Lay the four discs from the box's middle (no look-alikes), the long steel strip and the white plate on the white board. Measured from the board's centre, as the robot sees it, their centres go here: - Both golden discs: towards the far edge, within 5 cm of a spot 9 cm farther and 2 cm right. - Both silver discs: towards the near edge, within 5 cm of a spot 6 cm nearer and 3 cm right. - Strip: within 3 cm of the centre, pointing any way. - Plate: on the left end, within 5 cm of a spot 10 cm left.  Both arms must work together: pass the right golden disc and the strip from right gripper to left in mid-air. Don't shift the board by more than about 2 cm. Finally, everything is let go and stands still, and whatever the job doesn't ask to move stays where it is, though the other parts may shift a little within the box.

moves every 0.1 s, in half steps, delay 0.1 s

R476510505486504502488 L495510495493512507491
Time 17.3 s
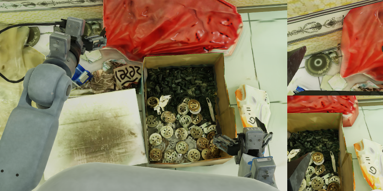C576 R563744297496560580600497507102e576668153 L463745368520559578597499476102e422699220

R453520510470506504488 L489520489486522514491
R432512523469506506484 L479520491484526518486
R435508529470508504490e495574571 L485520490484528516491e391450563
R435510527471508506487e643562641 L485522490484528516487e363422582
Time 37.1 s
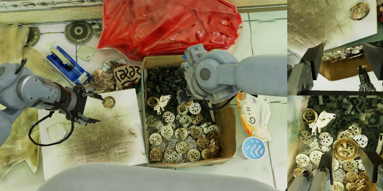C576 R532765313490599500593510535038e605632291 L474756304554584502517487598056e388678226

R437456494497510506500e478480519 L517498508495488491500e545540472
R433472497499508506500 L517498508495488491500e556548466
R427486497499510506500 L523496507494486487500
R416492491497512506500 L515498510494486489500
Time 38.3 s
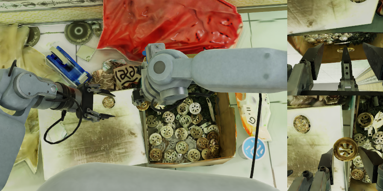C576 R499759310480598497597520515038e592641296 L482755307567574505496496600056e407691217

R464498499e489532493 L505498505498494496500
R472500502498504502500e494536489 L506500501498496496500
R473500497499504504500 L506498503e524510495
R478498499500504502500 L506498503498496496500e525512493
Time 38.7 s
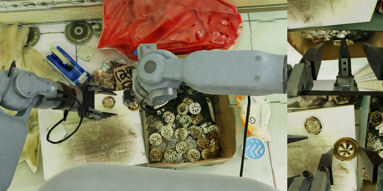C576 R493759309479598496597521512038e589646295 L483755308568573506493498600056e410693215

R480498501 L506496503499496496500
R478498499498502502500e495524493 L502498504500496498500
R480498501e498530488 L504500503
R484498500498504502500 L504498503
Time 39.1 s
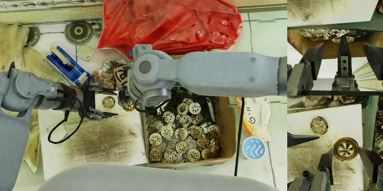C576 R490758309478598496597522510038e588649295 L484755308569572507491499600056e413694215

R492500501 L504498503
R496500502 L504498501e512506498
R496498502 L502498502e512504498
R496498502 L502496504
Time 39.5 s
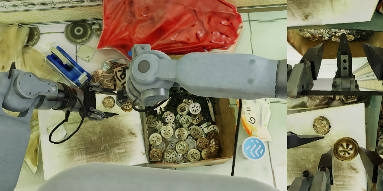C576 R489759308478597496597522509038e588651294 L484755308569572507491499600056e414695214

R496498502
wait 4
L512510502
L521520503
L524522501
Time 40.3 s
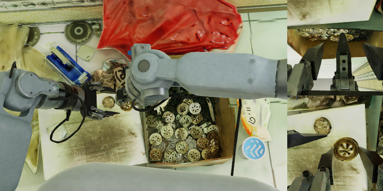C576 R489758309478597496597523509038e588651294 L485756309569572508490498600056e415695215

L520518499
L514510500
L510510499
L510512501
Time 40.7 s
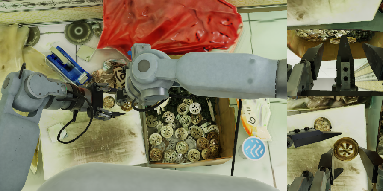C576 R489758309478597496597523509038e588651294 L489759310569571508490498600056e418696215

L512512498
L514512500
L510510501
L508508499
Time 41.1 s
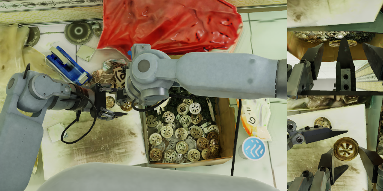C576 R489758309478597496597523509038e588651294 L491761310569571508490498600056e419697216

L504504499498500498476
L504502498498500498476
L502502498500500498483
L502502498500500500494
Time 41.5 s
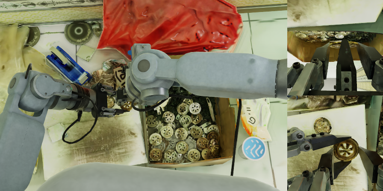C576 R489758309478597496597523508038e588651294 L491761310570571507490499600038e419697216

L502502498500500500494
L502502500500500500494
L502500500500500500504
L500500498
L500500498
L500500500
hold
R498500498502500502514
R498500498502500502512
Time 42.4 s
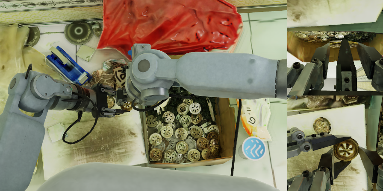C576 R489758309478597496597523508039e588651294 L491761310570571508490499600038e419697216

R500500498500500500508
R506502501
R504502503
hold
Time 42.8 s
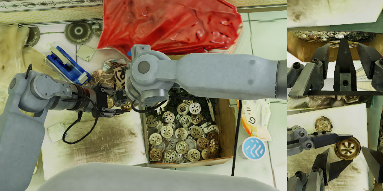C576 R488758308477597496597523509048e588651294 L491761310570571508490499600038e419697216

hold
R510478501500500500495
R516456500502500500495
R538468497508502497500 L472508502
R555492487514504496500e552506467 L442516503500498498500
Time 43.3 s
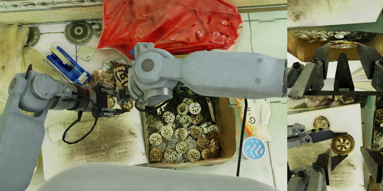C576 R492753309478598499597522508044e593649292 L491761309571570507491499600038e418697216

R569508475513506492500e559516458 L418522507
R537504473506504497500 L448516501
R534502479508504499493 L452514502500496500500e503500494
R556508483513506494493 L440516504e505500493
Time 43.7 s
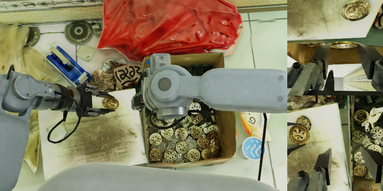C576 R502754307481598507598518507043e600650287 L480764310571570508490499599038e415696216

R573514470513506492495 L422524506498494500500
R539506475506502497500 L450514504
R543506476506504497492 L464520503
R556508481513506494492e539510459 L470528502
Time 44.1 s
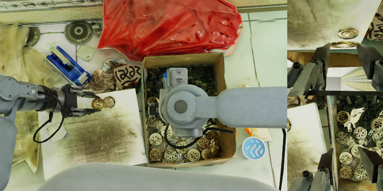C576 R513755304485597518599514504036e609650281 L470768311571570509488499599038e415695216

R573514470513506492494e546512448 L460536503e507504507
R539510471506504497500 L472522506e513506504
R541508476505504495492 L490510503
R556508481511506494493 L498508502
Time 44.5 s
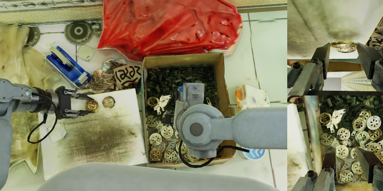C576 R524757301490596527599510502028e615650274 L465773311571570509487500599038e416696217

R575512470513508492495 L498510502
R543510474507504495500 L498506502
R541512476506504497500e524506465 L498502502502498498514
R555514487512506496500e530506452 L500500502502498498513
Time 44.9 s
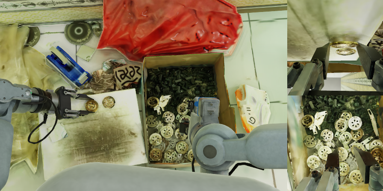C576 R534758298495594534600506499024e620650268 L465774311571570509487500599039e416696217

R566520479511508493500 L498502500500498500510
R555532487509504495500 L498500500
R554546499509504495500 L498498500
R549540504507506495500 L498496500
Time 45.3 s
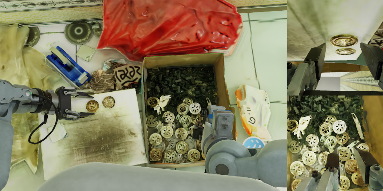C576 R545763297499590543600503496024e624651261 L465774311571569510487499599049e416696217

R534548510503504496500 L496480501
R525556523504502498500 L494466501
R524558529504502498500e489530491 L490460503
R516536516e494522489 L492476501
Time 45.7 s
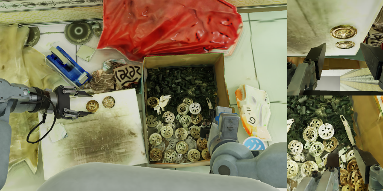C576 R552772300502589546600501493024e623654260 L464769312571569510486500599049e416696216

R510528515502502498500 L494482501
R504530518 L496482499
R507530519 L494480501
R508524513502502500500 L494484501
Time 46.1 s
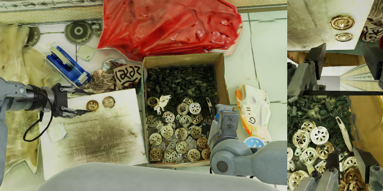C576 R554779303503588547600500493024e622657259 L464765312571569510486499599049e415695216

R506518511 L494488499
R503516508 L496490499
R503514510 L496490499
R503514508 L496490501
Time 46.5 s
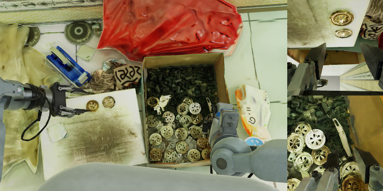C576 R555783306504588547600500492024e620659260 L463763312571569510486499599049e414695215

R503514508502500500500 L496490501
R501512506 L496492499
R501508504 L496494499
L496498499
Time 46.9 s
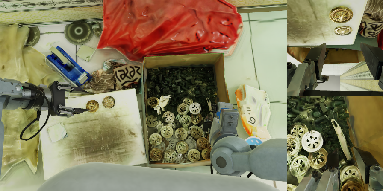C576 R556785307504588548600500492024e619660260 L463762312571569510486499599050e414695215

hold
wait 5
R499508504
R499516508
R501518510
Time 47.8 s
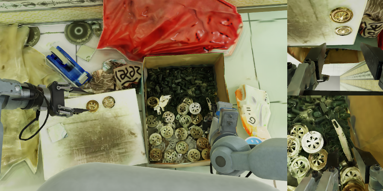C576 R556786308503588548600500492024e619661260 L463761312571569510486499599050e414695215

R503512506
R501510506
R501512506
R501508506
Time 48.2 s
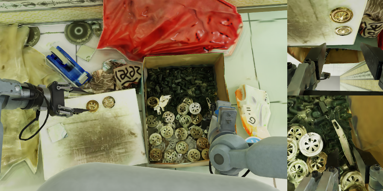C576 R556789309503587548600500492024e617662261 L463761312571569510486499599050e414695215

R502506502
R500504502
R500506502
R500504502
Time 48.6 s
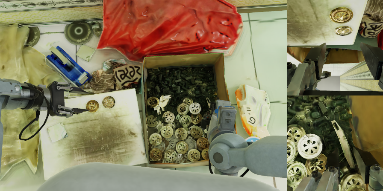C576 R556790310504587548600500492024e617663261 L463761312571569510486499599050e414695215

R502504502
R502506500
R502506498
R501504496
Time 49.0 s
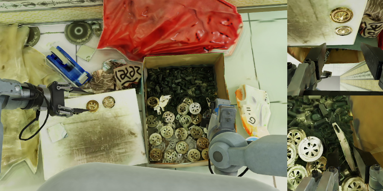C576 R556790311503587549600501492024e617663261 L463761312571569510486499599050e414695215

R501504496
R501504496
R501506496
R501504496
R501504496
R501506496
R501504496500500498482
R501504496500500498482
R501504494498500500488
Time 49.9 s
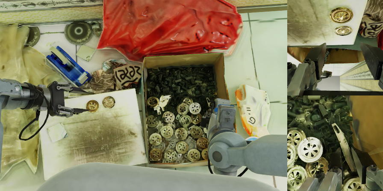C576 R556790311504587549600500492015e616663261 L463761312571569510486499599050e414695215

R503504496498500500494
R503504496498500500494
R503504496500500498494
R501494496
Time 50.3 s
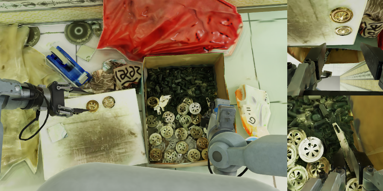C576 R555790311504587549600501492012e617663261 L463761312571569510486499599050e414695215

R499484496
R488442498
R480406503
R480432505
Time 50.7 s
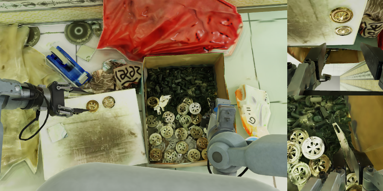C576 R555781310506588548600499491012e618661261 L463761312571569510486499599050e414695215

R487472506e511494491
R502496502e506502487
hold
hold
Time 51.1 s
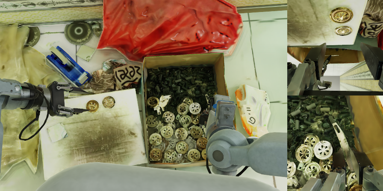C576 R553778310504587548600500492012e620658261 L463761312571569510486499599050e413695215

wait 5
R485474496500494500490 L510498499503510506500
R471448492500488500490 L520496497503522510500
R462436491500484502490 L528490500506526511500
R456440488498484502490 L527490503506526511490
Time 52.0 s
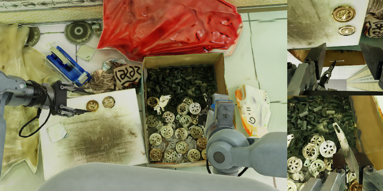C576 R549769309501587549600500498012e622656261 L465761311568574504497497600050e411694219

R452444486498484502490 L528490498506528511490e465486539
R454452490500484502490e504494498 L524492501506524511492e459482538
R448468491500482500490e496508501 L524494497506524511500
R436478490500482500490 L530494496506526513500
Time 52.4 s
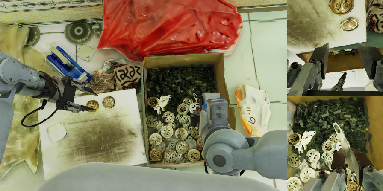C576 R541760307496587548599499510012e622653262 L469760310561579495515495599040e405692226

R434482490500484502490 L526492499506524511500e473484544
R434490490500484502490 L526490501505522509493e466480549
R431498493500482500490 L522496497504524512493
R426502491498482500490 L528494498504526512495
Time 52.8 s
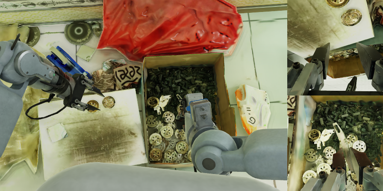C576 R527758306489587547598500522012e618657266 L473759309553584488532494595035e401689235

R431504493500482500490e466530519 L526492501506526511500e481482555
R429504493500482500490e464532515 L528490500505526509500e475476560
R428504491498482500490 L522494497506524511500
R427502493500482500490 L526494497506524511492
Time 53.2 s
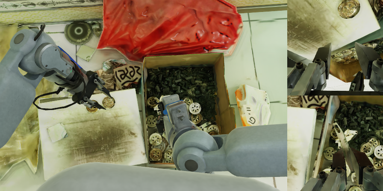C576 R514758304484588546594500533012e611661270 L477758309544588483546494589034e399687244

R429502495500482502490 L528492496504524512492e492478562
R435502494500484502490 L526492501503522510494e488472566
R461502497500490500490e477518507 L512496502505516507500
R465502494500492498490e480518503 L510498501503512506500
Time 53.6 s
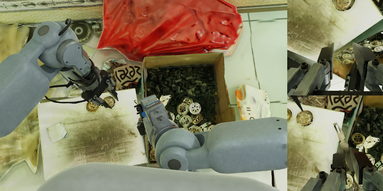C576 R501758303478587544590500544012e603665275 L482756308535591479559496580027e398683255

R465502494500492500490 L510498499503512506500e495480537
R461502495500492502490 L512496502503512506500e493476541
R473504497500492500490 L508498501503510506500
R475502497498494500490 L508498501502508504500
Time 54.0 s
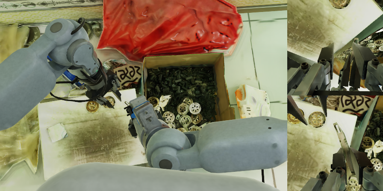C576 R495758303476587543587500549012e600667276 L483756308530593478565497576026e398680261

R482502498498496500490 L508500499500506502500e495482525
R482500498500496500490 L510498501500506502500e492478529
R482500498 L501500504502506504500
R482500498500496500490 L504500501502506502500
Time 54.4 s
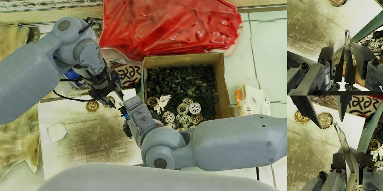C576 R491758302475587542586500552012e597668277 L484755308527594477569498573026e397677265

R486502498 L504500501502504502500
R492502497 L504500501e496488517
R496502499 L506498499e496488515
hold
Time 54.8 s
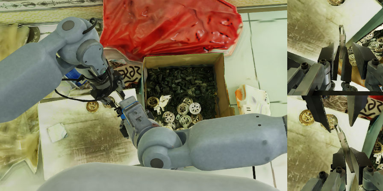C576 R489758302474587541585500553012e596668278 L485755308526594477570498572026e397676267

hold
R498502496
R498502496
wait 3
L505512495
L509522493
L509526489
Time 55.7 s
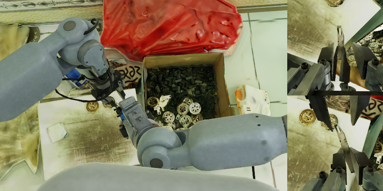C576 R489758302474587541585500553012e595668278 L486757308526594478570498571026e397676268

L505520489
L503516494e499492510
L505516493e498492512
L499516496
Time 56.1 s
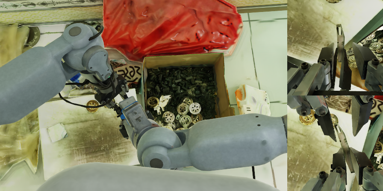C576 R489759302474587541585500553012e595668278 L488760306526594478570498571026e398676268

L499516496
L500512498
L501510496
L501508496498500500480
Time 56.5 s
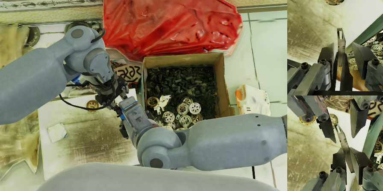C576 R489759302474587541585500553012e595668278 L487763306525594478570498571026e398676268

L501504496498500500480
L499502496500500500488
hold
hold
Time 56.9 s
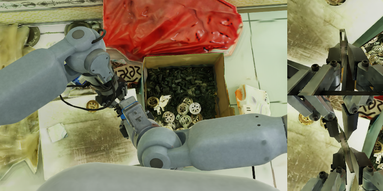C576 R489759302475587541585500553012e595668278 L487763306525594477570498571011e398677268

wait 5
R498498502500498500516
R498498502500498500516
R500498502500500500513
R504500501
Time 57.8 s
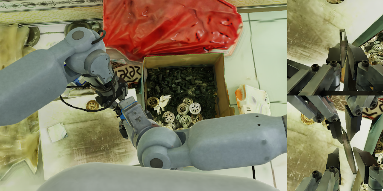C576 R489759302474588541585500553024e596668278 L488763305526594477570498571011e398677268

hold
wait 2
R509482493500502500507
R516464484498504500507
R525472491494514503505 L474506487498488500491
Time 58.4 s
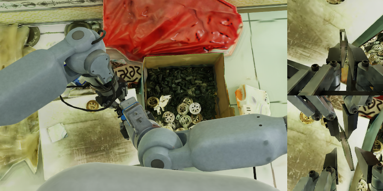C576 R491755300475588541585500552031e597668278 L488763305526594478570498571011e396676266

R531488502493522505500 L448512474500476500491
R527500505494520503500 L446514473500478502491
R527504505492522503500 L453510468498478500491
R531506506490528503500 L449510466500474498491
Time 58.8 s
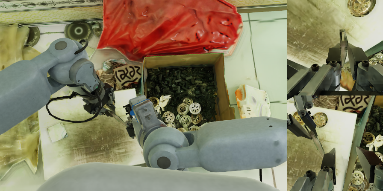C576 R496754301479589539592505539032e601668274 L479765301529594482557498582011e389673258

R529506508492524503500e513514474 L446512471500478502491
R527506507492524503508e513514474 L451510468498478500491e471492429
R535508508490528503508 L449510468500474498491e471492415
R529506508492522503506 L450512470500476500491
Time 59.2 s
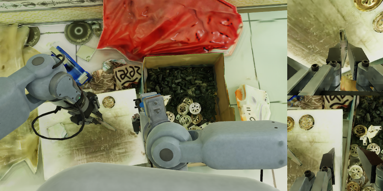C576 R501755302483591537597509523037e603669271 L469767297531594486544498590011e383670248

R534506510492526503500 L459524479500486500491
R539508509488534504500 L464538487500490500491e504512451
R546510512488536504500 L470538490498494500491e516528454
R546508514488536504500 L493524491
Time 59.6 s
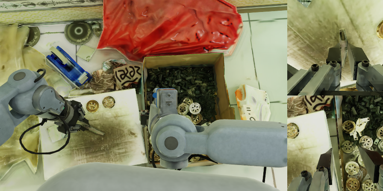C576 R508756304488593534599512502040e605670267 L461773293532594490535498594011e380669238

R546508512486538504507 L498508500500498500517
R546508514488538504507 L500502500500500500517
R546508514488536504506 L502498500500500500513e516520480
R548510512488536504500 L502496500e519524475
